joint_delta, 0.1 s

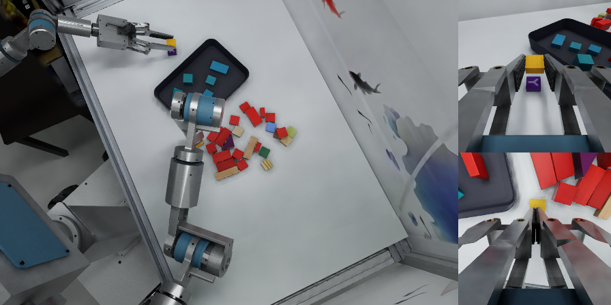R joints 155 -107 -118 -48 20 111 43, 453 -38 52, 0 1 -100, -15 -99 -1, 0. L joints -91 -79 103 -105 -39 49 30, 614 242 68, 66 -56 -50, -64 -77 0, 27. Camera 379 -265 1096, 11 12 -99, 70 -71 0

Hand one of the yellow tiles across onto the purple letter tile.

R496501498503500494499501 L501505497506485493512473
